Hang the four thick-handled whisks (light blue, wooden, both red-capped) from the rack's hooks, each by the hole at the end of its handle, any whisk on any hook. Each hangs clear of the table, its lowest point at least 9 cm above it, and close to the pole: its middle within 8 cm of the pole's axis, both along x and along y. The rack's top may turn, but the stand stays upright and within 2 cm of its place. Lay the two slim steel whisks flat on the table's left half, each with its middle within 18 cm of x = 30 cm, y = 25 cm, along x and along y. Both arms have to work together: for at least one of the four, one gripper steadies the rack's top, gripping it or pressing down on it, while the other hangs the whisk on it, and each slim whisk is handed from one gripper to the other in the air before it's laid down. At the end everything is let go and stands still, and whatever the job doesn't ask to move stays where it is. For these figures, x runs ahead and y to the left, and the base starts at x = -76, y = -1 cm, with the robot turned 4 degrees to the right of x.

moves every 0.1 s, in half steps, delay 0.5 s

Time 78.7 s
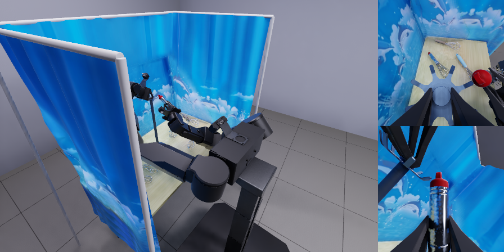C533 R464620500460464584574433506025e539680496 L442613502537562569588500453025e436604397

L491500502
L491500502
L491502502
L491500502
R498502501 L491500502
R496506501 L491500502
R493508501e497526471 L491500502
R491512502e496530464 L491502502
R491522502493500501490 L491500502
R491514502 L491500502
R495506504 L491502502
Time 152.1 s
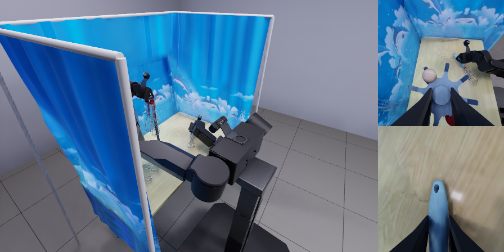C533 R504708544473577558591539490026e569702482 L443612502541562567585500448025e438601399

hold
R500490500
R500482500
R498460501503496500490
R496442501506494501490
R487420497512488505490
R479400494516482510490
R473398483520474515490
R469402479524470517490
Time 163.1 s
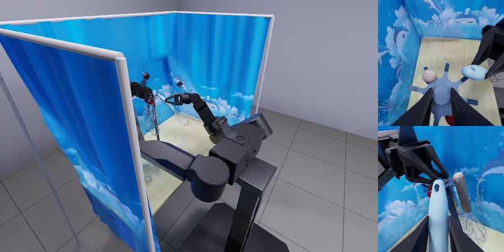C533 R461618501402502482484534593026e555680504 L443612502541562567586500448025e438601399

R489516493 L504502499
R491516495 L506502501
R491516495 L506502501
R500500500500500500490 L504502499
hold
hold
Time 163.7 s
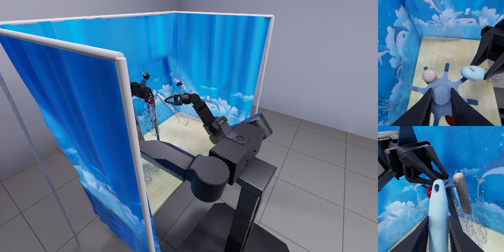C533 R461618501402501482483535592026e555680504 L442612502540562567586500448025e438601399

L504502499
R502500499 L504502499
R502500496 L504502499
R503500495 L504502499
R503498495 L504502499
R503500495 L504502499
R503498495 L504502499
R503498495 L504502499
R502500496 L504502499
L504502499
L504502499
L504502499
L504502499
R500498497 L504502499
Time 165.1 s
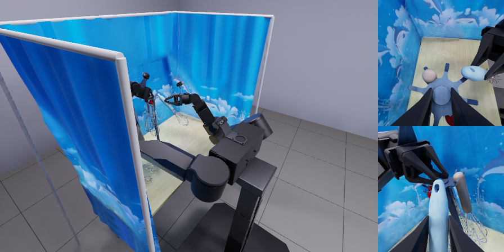C533 R461618501402502482484535592026e555680504 L442612502540562567586500448025e438601399

R501498494 L504502499
R501498494 L504502499
R502496499 L504502499
R502494499 L504502499
R499496498 L504502499
R496500498 L504502499
R494502499 L504502499
R494504499 L504502499
R490506498 L504502499
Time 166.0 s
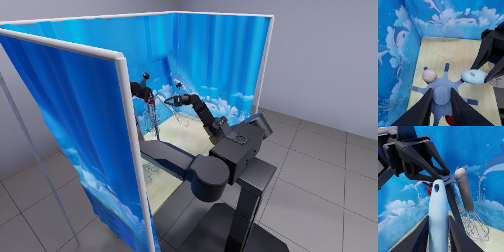C533 R461619500402503482484536592026e555681503 L442612502540562567586500448025e438601399

R489508496 L504502499
R489508496 L504502499
R493504498 L504502499
R496502498 L504502499
R496498498 L504502499
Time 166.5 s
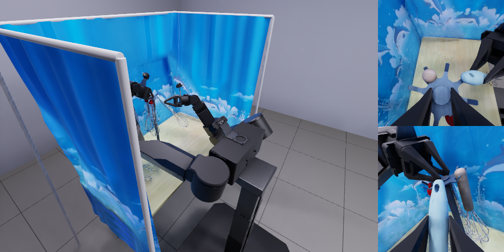C533 R460620500402502482484535592026e555681503 L442612502540562567586500448025e438601399

R496498498 L504502499
R497498497 L504502499
R497498497 L504502499
L504502499
L504502499
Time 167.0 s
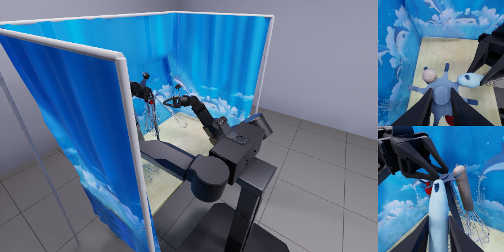C533 R459621500402502482484535592026e555682502 L442612502540562567586500448025e438601399

L504502499
L506502501
L506502501
R499498498500500503490 L504502499
R497500500501498504490
R496502501503496510490
R494504502504496515490 L504502499
R494504502504496517490 L504502499
R493502504504496520490 L504502499
R491504505503496523490 L504502499
R491506505505496525490 L504502499
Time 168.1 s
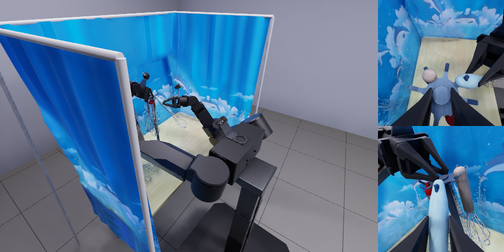C533 R458621500402500482483534592026e555682502 L442612502540562567586500448025e438601399

R493504504506496523490 L506502501
R493504504505496522490 L506502501
R493502504505496522490 L503502500
R491502505505496525490 L503502500
R493502504504496520490
